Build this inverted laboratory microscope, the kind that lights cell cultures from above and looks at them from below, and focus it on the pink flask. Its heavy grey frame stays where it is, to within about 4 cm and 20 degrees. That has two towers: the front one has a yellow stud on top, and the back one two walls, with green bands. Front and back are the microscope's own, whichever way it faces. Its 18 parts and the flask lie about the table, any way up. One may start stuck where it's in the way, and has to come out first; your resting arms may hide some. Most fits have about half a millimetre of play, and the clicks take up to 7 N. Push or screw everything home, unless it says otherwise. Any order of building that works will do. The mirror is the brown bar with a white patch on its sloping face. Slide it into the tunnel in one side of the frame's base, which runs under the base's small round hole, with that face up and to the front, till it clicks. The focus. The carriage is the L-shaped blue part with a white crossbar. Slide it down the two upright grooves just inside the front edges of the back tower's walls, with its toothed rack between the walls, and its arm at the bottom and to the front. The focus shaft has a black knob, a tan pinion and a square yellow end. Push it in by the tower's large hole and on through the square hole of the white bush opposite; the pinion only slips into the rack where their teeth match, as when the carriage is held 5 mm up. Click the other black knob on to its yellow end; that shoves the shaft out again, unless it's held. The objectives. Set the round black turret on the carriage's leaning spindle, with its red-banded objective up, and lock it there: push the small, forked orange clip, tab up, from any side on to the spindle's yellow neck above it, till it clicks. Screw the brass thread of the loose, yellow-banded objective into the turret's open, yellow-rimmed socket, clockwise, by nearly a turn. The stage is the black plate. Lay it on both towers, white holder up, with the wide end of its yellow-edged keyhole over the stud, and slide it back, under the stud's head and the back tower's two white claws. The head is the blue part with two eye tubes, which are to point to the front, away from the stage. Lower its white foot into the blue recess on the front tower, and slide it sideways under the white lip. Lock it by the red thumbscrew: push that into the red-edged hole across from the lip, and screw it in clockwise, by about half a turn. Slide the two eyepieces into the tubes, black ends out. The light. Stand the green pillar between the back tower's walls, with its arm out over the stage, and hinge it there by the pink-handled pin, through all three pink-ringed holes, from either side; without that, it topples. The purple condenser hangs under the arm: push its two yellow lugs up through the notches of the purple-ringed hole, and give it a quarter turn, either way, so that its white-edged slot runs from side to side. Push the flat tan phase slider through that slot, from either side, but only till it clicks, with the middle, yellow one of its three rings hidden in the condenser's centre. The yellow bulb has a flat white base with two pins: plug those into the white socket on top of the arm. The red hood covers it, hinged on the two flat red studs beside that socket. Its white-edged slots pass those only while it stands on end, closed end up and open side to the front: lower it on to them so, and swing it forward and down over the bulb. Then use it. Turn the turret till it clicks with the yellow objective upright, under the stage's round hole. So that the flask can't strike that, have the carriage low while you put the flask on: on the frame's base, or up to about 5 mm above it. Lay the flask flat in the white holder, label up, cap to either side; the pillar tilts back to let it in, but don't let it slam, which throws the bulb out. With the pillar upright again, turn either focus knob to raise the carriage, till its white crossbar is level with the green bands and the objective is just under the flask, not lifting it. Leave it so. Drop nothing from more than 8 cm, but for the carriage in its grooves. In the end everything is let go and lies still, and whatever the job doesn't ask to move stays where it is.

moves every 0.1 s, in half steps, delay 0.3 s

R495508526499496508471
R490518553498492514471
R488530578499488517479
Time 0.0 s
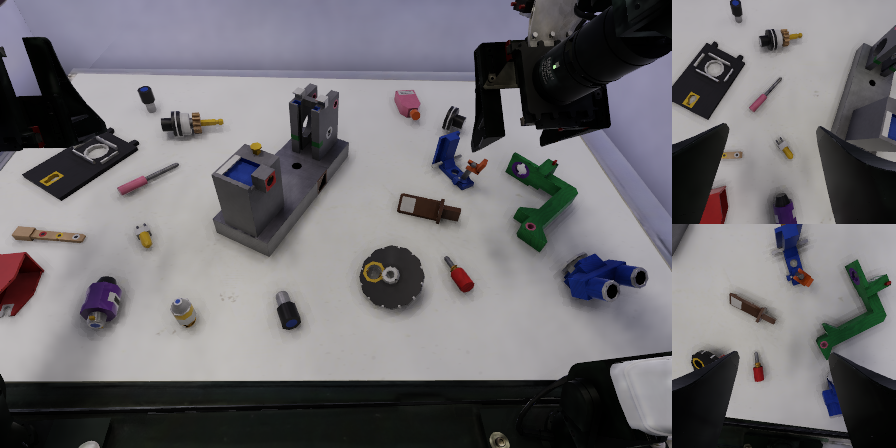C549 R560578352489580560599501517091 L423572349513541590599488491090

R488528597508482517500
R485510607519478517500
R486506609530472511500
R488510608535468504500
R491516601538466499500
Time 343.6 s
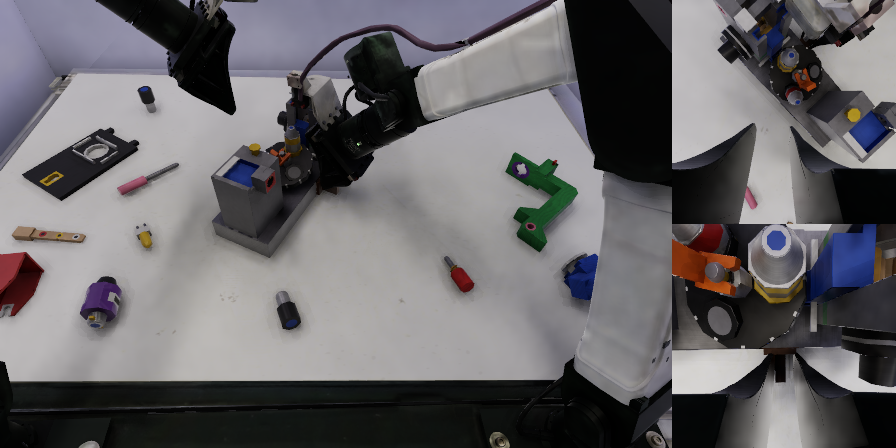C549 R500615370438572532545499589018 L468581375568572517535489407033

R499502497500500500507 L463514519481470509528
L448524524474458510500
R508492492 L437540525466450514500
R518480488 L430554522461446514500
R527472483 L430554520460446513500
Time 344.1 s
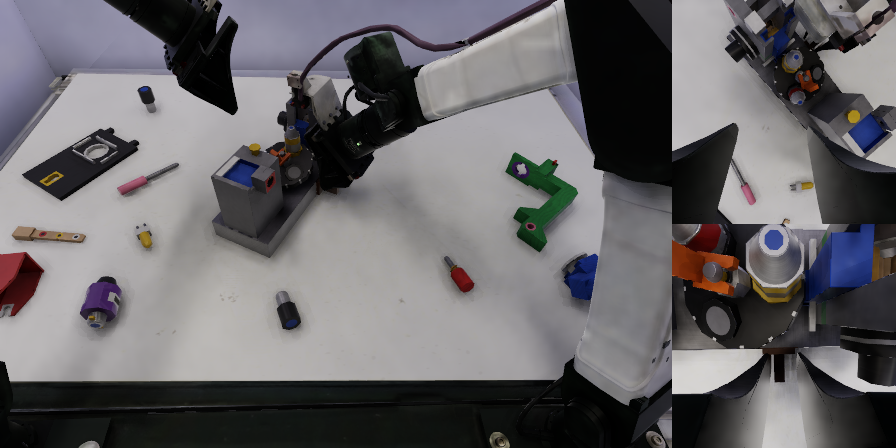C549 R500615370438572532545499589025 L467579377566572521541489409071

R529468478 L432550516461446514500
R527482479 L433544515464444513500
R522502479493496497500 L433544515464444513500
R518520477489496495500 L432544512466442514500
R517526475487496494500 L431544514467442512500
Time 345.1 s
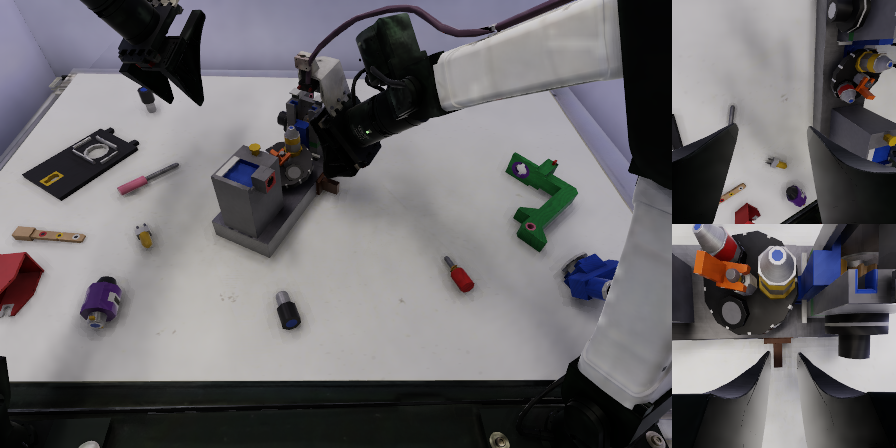C549 R502608369436569535545497589025 L447586385542586530586474455071

R501504498 L428544506473440512500
L425544507473440512500
L424544504475438513500
L425544502475438513500
L426544499476438511500
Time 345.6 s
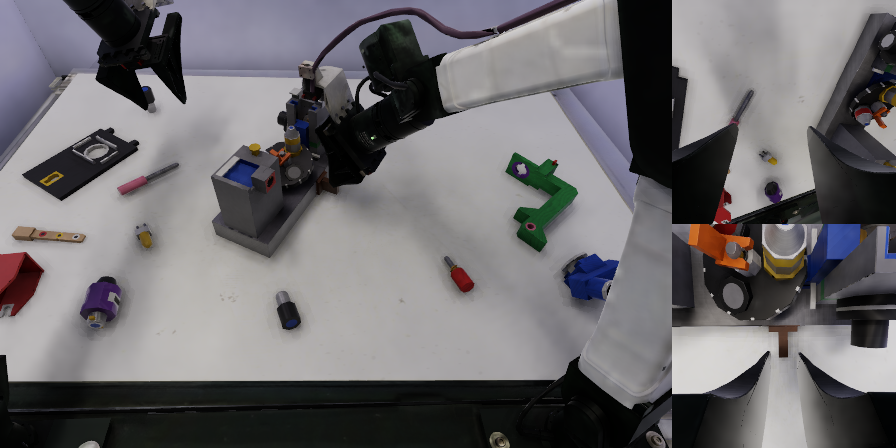C549 R504610367437571531544499590025 L436589388528591531596475489071

L426544501477438512500
L424544500477438512500
L422546499479438513500
L421546496479438513500
L420546494480438515500
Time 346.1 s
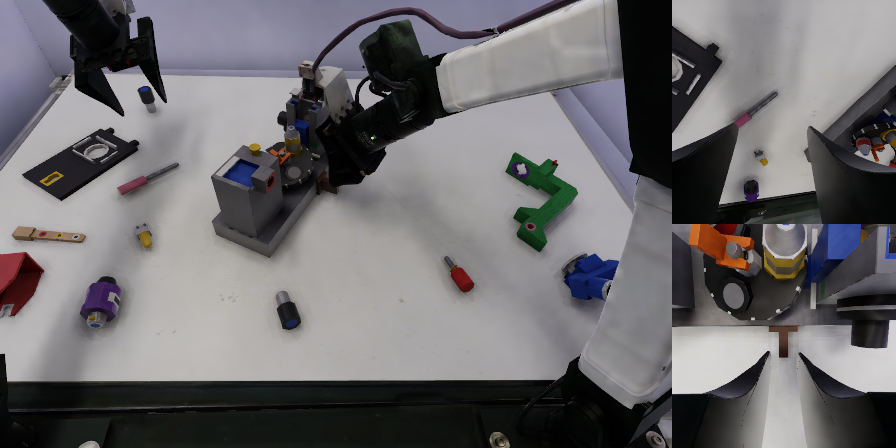C549 R504610367437571531544499590025 L425593391514595529595479524071

L420546494480438515500
L418546493482438516500
L417548490482436516500
L419548487485440515500
L425546487487446516500
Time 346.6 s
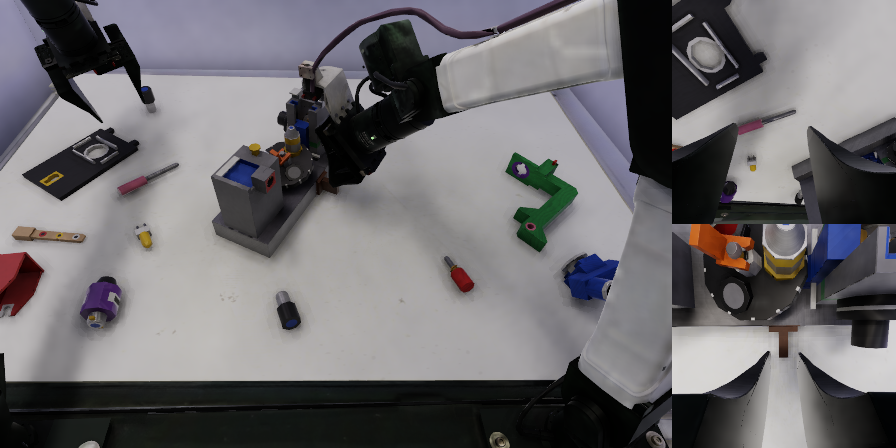C549 R504610367437571531544499590025 L412597393498597526580486558071

L438542486487456514500
L447544486486464512500
L455546487486470512500
L458546486487474510500
L462538486487480510500
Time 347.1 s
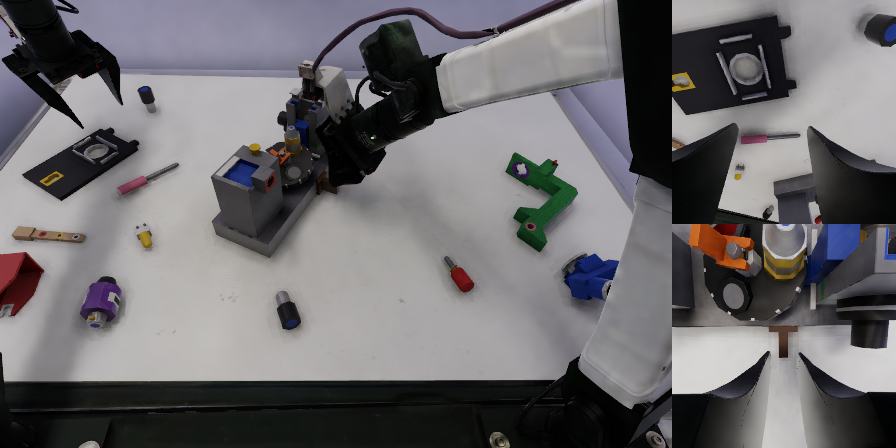C549 R504610367437571531544499590025 L402599393487597522562491578071

L464534487489482510500
L462538486489484510500
L467538486490486509500
L467542486488488508500
L467546486488488508500
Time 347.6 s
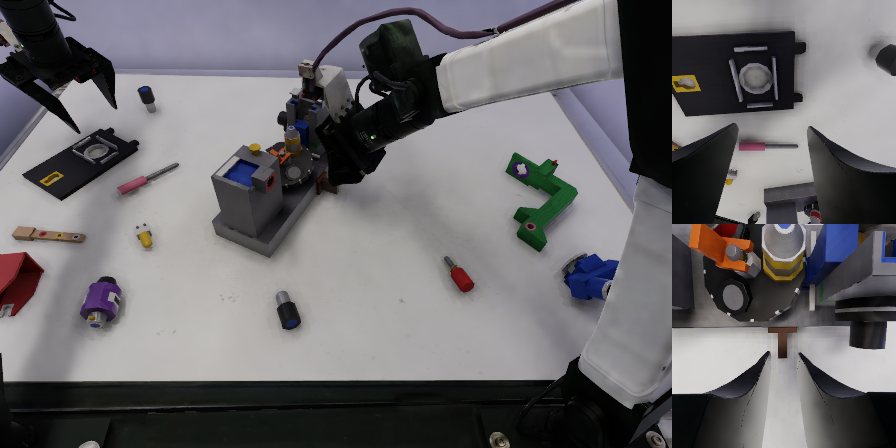C549 R504610367437571531544499590025 L400601393484597519554493584071

L471544485488490508500
L473544486488492508500
L476544485486494507500
L477544483486494507500
L477544483486494507500
